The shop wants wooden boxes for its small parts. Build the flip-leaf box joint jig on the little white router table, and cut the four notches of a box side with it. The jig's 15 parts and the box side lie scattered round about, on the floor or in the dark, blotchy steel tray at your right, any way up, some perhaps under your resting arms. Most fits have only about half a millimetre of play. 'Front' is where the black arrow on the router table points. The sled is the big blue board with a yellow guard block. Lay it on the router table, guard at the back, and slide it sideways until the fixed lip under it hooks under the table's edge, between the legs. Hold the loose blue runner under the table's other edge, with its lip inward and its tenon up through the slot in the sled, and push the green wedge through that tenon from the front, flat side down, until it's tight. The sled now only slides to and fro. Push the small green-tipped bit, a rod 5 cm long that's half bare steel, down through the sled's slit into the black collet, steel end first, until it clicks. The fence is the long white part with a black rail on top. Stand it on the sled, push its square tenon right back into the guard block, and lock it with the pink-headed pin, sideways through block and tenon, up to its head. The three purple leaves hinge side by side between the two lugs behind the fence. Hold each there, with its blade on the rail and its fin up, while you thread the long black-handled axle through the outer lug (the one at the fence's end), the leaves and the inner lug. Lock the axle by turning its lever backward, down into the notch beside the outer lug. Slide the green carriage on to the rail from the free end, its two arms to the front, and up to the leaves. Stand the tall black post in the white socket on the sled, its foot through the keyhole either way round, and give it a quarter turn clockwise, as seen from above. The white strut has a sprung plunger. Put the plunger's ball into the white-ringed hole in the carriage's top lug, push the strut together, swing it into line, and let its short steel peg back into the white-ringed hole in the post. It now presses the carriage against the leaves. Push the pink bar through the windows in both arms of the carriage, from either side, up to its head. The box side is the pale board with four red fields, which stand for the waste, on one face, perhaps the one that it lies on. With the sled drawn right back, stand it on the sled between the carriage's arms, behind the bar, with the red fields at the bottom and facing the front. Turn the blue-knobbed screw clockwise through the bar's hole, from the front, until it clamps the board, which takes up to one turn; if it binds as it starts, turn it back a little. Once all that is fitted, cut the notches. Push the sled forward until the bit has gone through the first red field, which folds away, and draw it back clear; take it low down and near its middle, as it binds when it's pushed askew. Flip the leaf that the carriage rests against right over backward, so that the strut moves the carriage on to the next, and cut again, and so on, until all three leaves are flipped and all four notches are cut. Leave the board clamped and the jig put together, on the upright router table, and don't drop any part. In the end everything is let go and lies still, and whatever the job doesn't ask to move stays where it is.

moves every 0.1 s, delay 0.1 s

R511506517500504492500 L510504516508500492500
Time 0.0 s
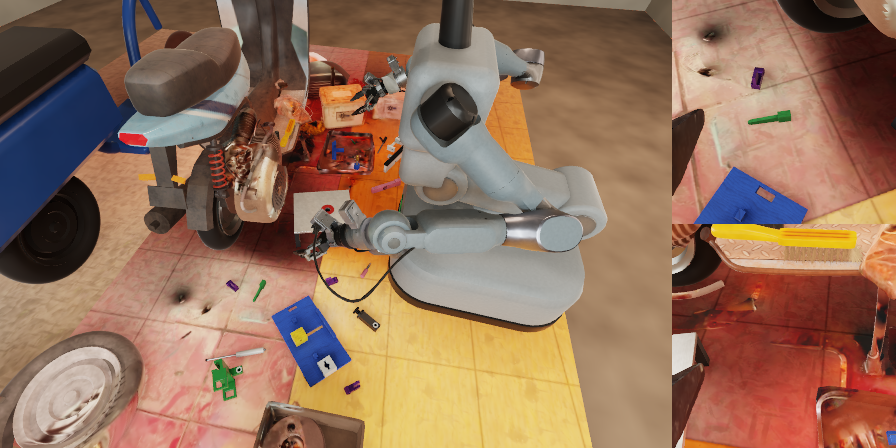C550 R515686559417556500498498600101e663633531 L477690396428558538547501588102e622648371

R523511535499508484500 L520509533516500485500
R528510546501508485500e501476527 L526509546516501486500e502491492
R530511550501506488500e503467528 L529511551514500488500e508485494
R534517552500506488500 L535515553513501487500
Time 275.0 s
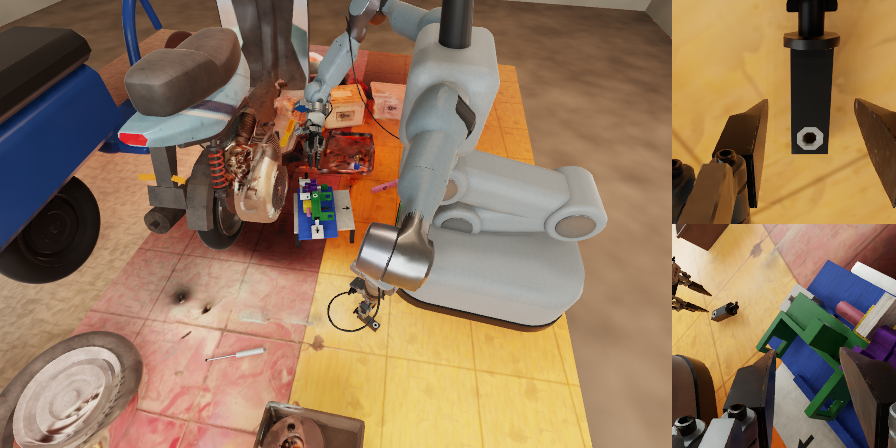C550 R481714501498555416434562543034e534601582 L529767377494600505566501575043e527614328

L500500502
L500500502
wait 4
L500511502
L499519504
L499521502
L499515498
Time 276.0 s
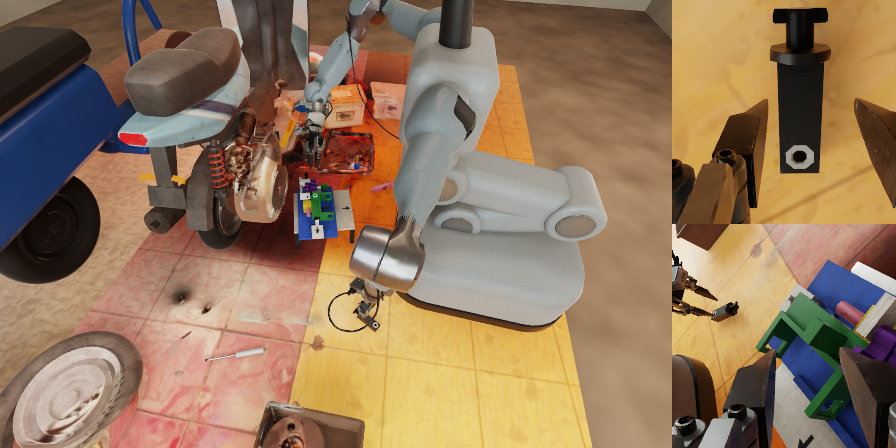C550 R481714501498555416434562543034e534601582 L529773379494600506566500575043e524619330

L499512498
L498511498
L498509499
L498507498
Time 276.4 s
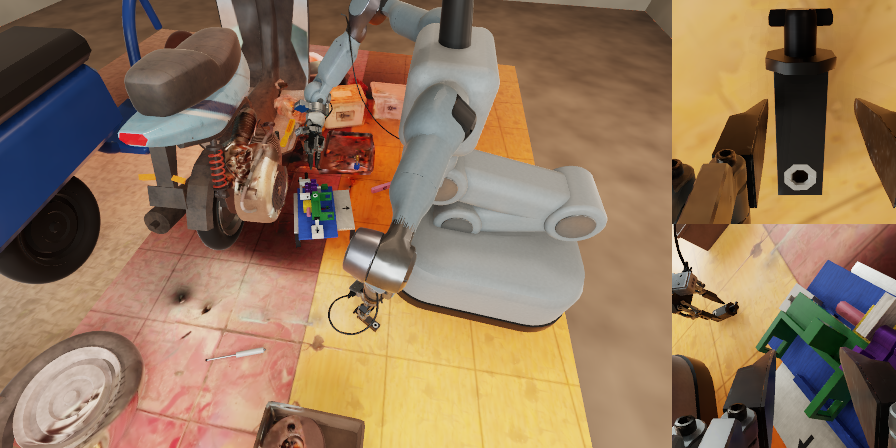C550 R481714501498555416434562543034e534601582 L529777379494600506566500575043e522622332

L498507499
L498507499
L498506499
L498506499
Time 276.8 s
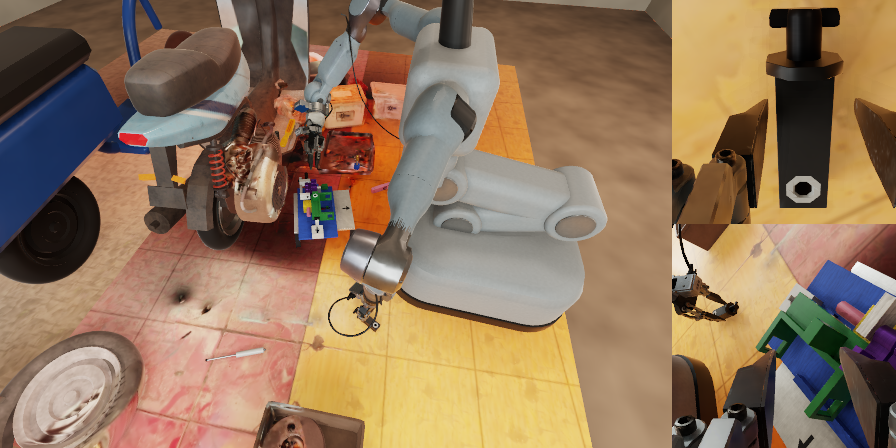C550 R481714501498555416434562543034e534601582 L529780379494600505566500575043e522624333

L498504500
L498502500
L498501500
hold
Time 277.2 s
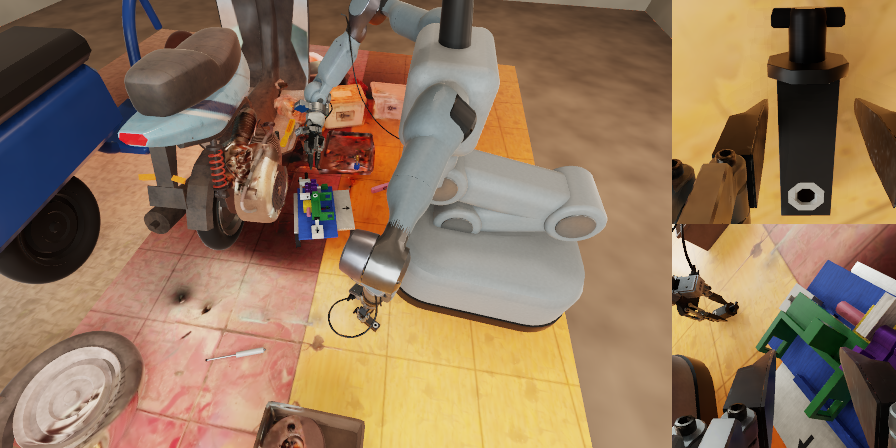C550 R481714501498555416434562543034e534601582 L529781379494600505566500575043e521625334

hold
L499500500500500501460
L499500500500500501460
L500500499500500500468
L500500500500500500475
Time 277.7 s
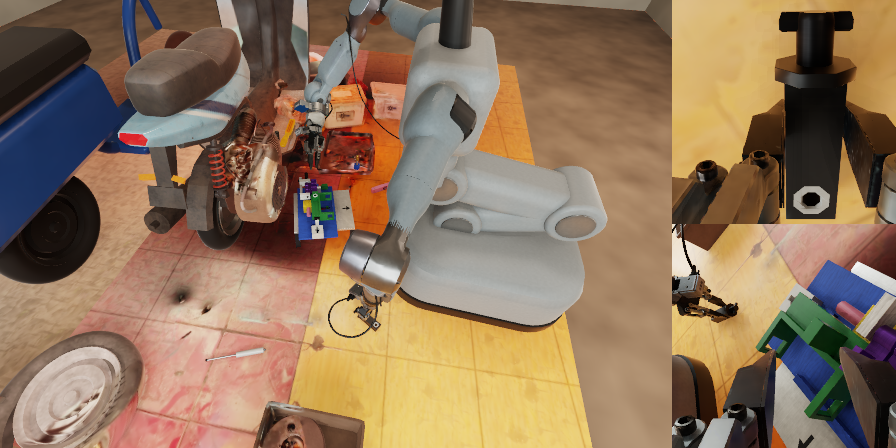C550 R481714501498555416434562543034e534601582 L528781379493600505566501575026e521625334

L499500500500500500475
L499500500500500500475
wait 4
R503498494497503505500 L500485500
R506497489493506509500 L500471500
R515495480492506508500 L498464503506491499490
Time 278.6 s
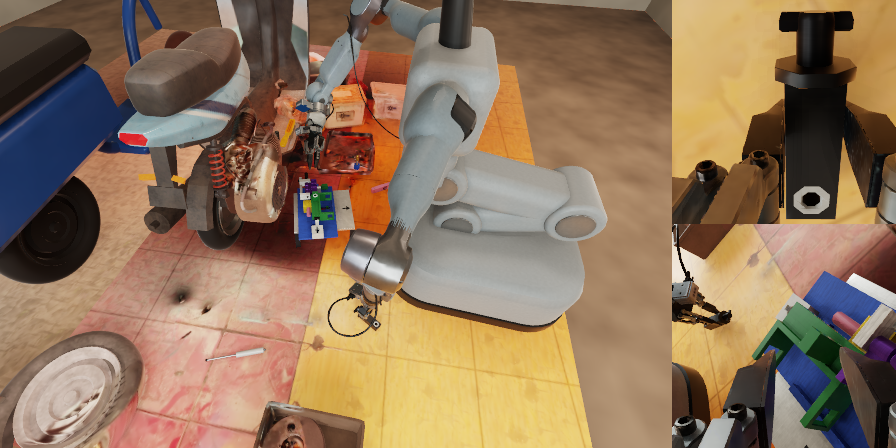C550 R481714500490551415432559543034e537602584 L528775378493600505566501575026e524620331

R517493473493506507500 L497464508513483498490
R517489469493505507500 L491466509516478498490
R518490469493504506500 L488468512517476497490
R516491469494503506500 L482468517517476497490
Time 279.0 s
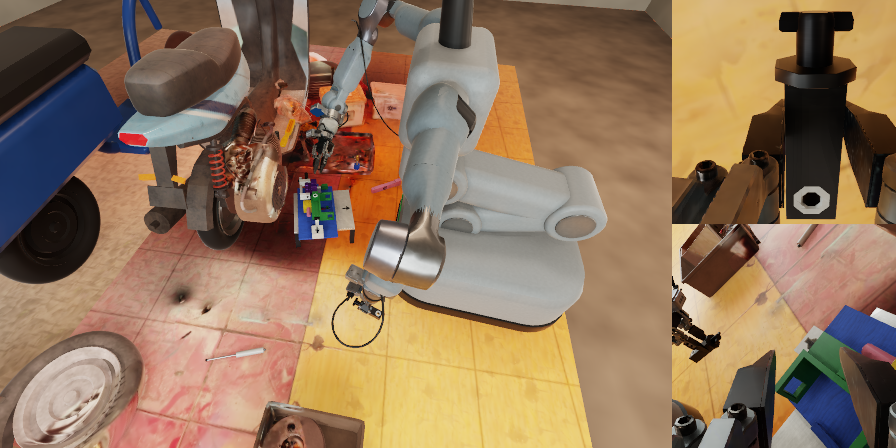C550 R486711489478542412429555544034e543606587 L526762382494597525540480589026e533607326

R516491469494503505500 L479467518517476498490
R515491470494504505500 L475465523517476498490
R515492470495504505500 L474464524517476497490
R515491469495503504500 L471463528518476497490
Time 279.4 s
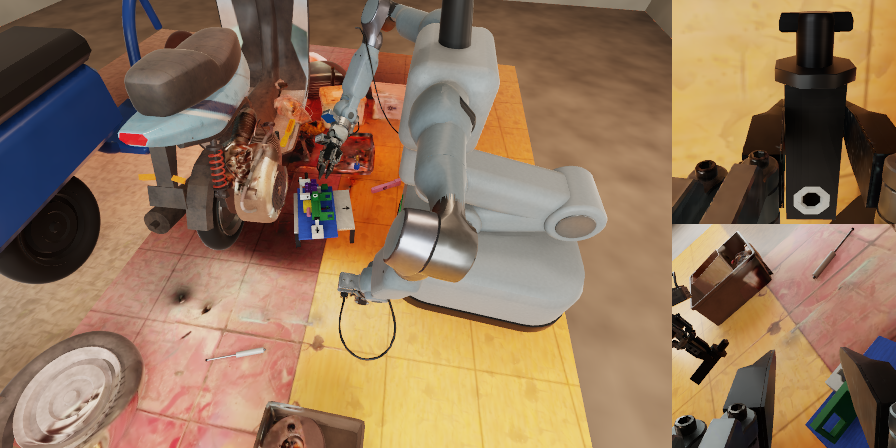C550 R491709478470534411427552544034e545610587 L517747391486588545505455589026e540598323

R514490468495503504500 L471464528517476497490
R512491468495503505500 L471465529517476498490
R512492468494503505500e504524497 L471464531518476498490
R510493468494504505500e506528497 L473466530518477497490
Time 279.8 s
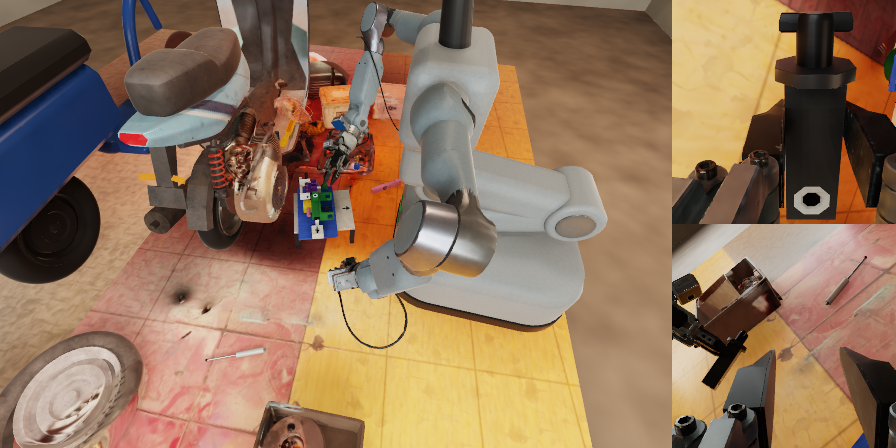C550 R496706466464526410425549544034e544616586 L504733403470575558472435570026e543595323

R507493469494505505500 L473467530517477497490
R505492468494504506500 L475470529517476496490
R504493468494504506500e505533491 L477471529518476496490
R499496469494504506500e509539489 L480475527518477497490
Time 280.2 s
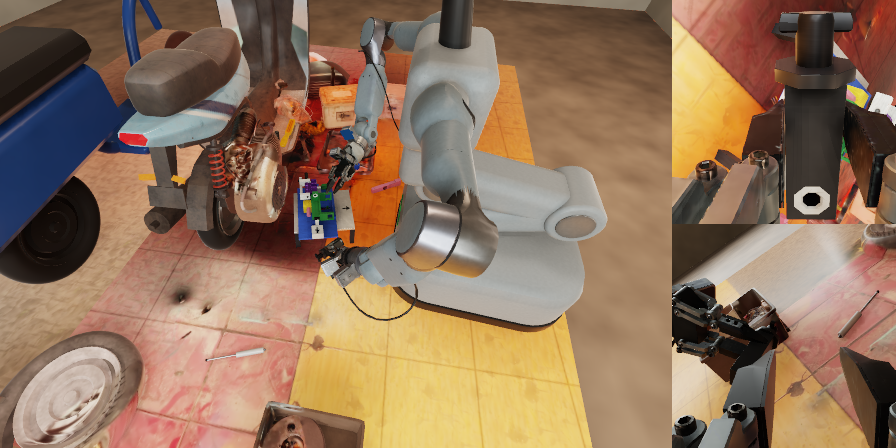C550 R498703453456515411423545545034e544628582 L492720413451562561448423537026e542596323

R494499470494506506500 L482477525518477497490
R490500476496504504500 L488481520518482498490
R495501488e511518496 L498490512510492500490
R495500499e515510503 L504500503
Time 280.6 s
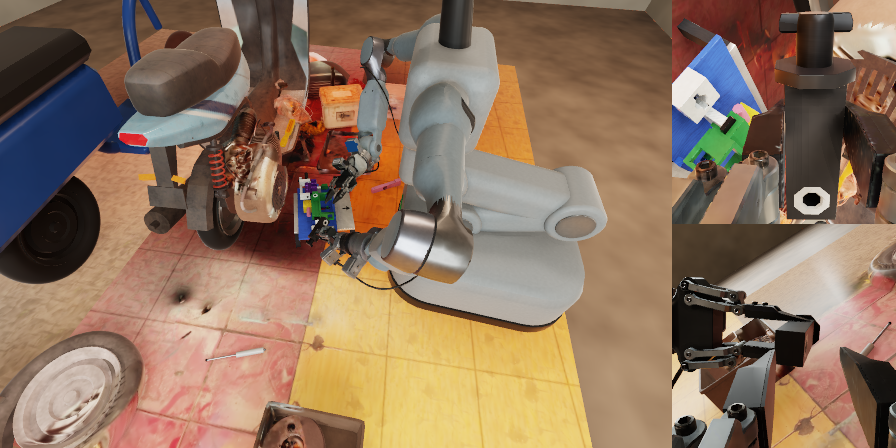C550 R496702443452507412423544546034e545639578 L486712421437549560442419505026e537601324

R498501503 L503502500
L502501501
hold
hold
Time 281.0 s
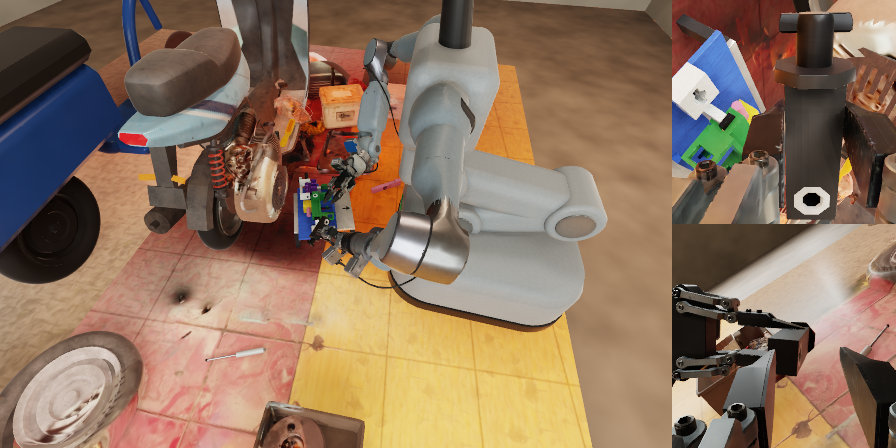C550 R495703444452507413423544547034e547640578 L486713421437549559442419505026e536602324

hold
L500496502505499502490
L499497503506497503490
L500504500502495500490
L499504499500494497490e524510495
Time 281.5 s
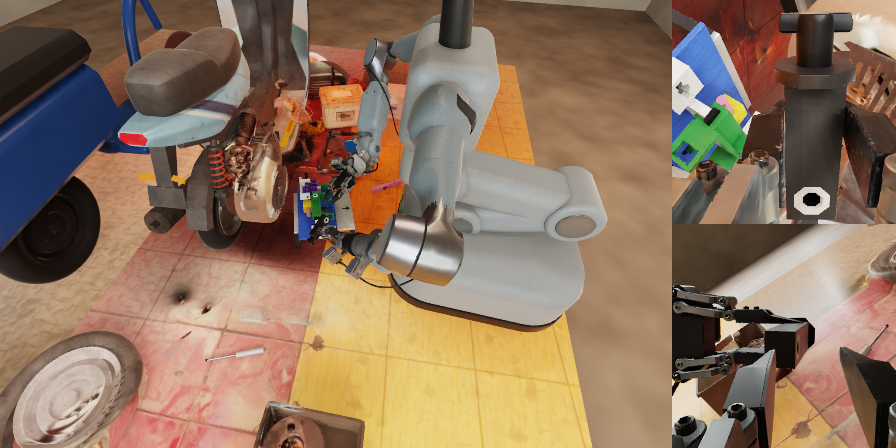C550 R495703444451507413423544547034e548641578 L486712422434544561445417500026e536604324

L499501499500494493490e536504492
L497498500506486491490e579523491
L493495499512477490490e604537495
L488491491516469490490e629548502
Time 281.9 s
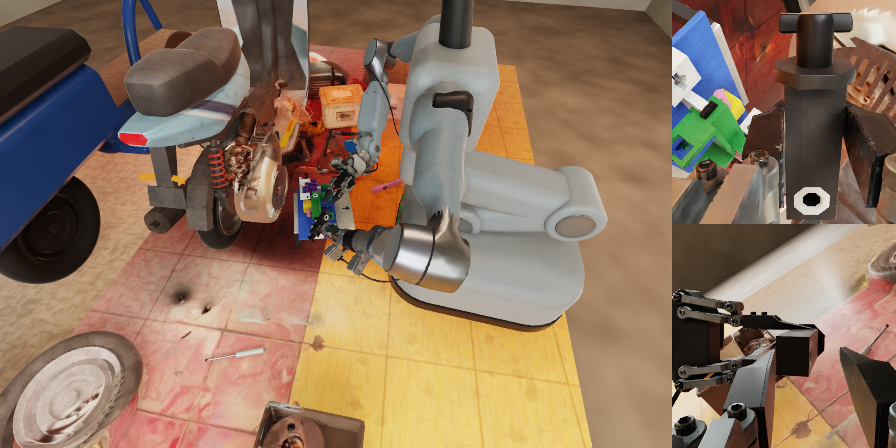C550 R495703444451507413423544547034e548641578 L487712432433543561440421489026e549613324

L486492472510471492490e616531503
L486496458504477494490e589510504
L491499462499486497490e552497503
L498499485499496499490
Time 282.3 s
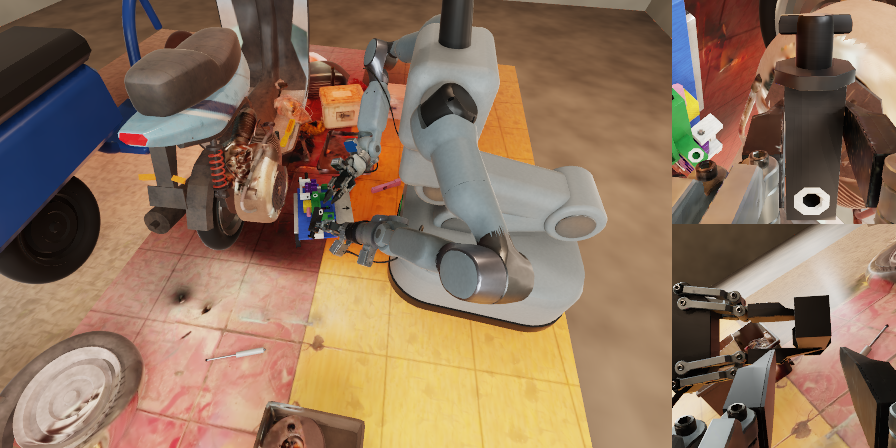C550 R495703444451507413423544547034e548641578 L483711423423544547439426470026e569620324

hold
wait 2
R499500499
R498499498
R496499493e511512499
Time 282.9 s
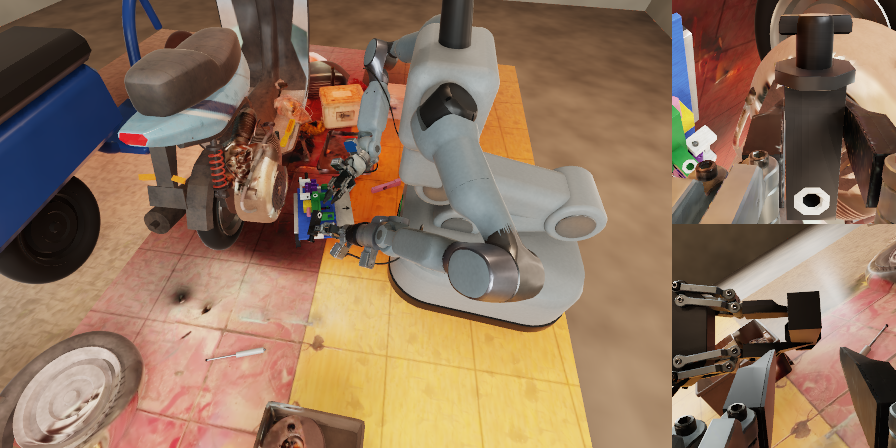C550 R495703444451508413423544547034e548642578 L483710423424544547439426470026e571620324

R494500490e513516497
R495500495
R498500498
hold
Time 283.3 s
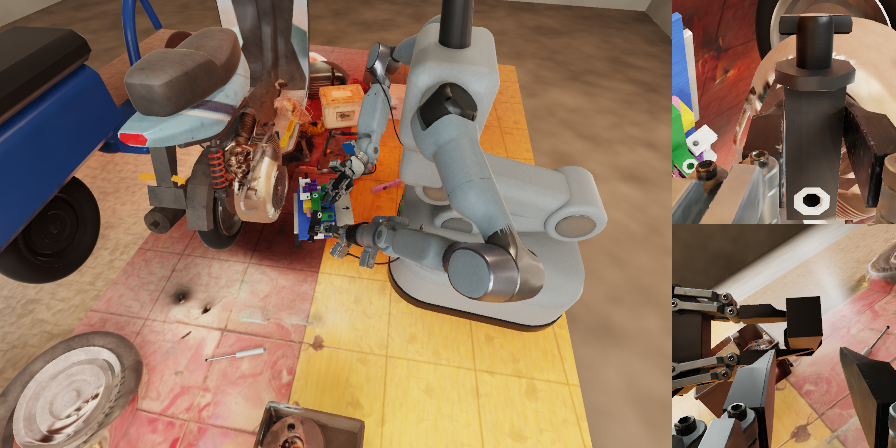C550 R493703441451508413423544547034e550645577 L483710423424544548439426470026e571620324

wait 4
R493500490501501501500
R488500483
R488498481500501500500
R490501488e504512493
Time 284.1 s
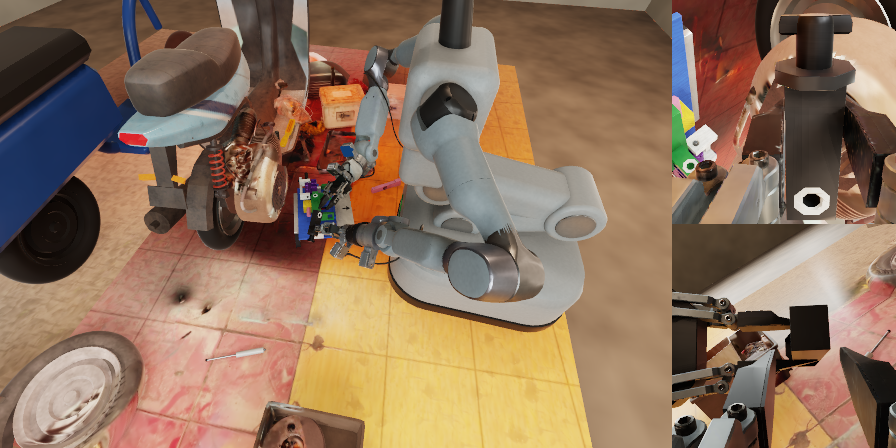C550 R490703436450508414423543548034e549647574 L483710423424544548439426470026e571620324

R493501489e508513494
R494501491
R495500492
R496501494
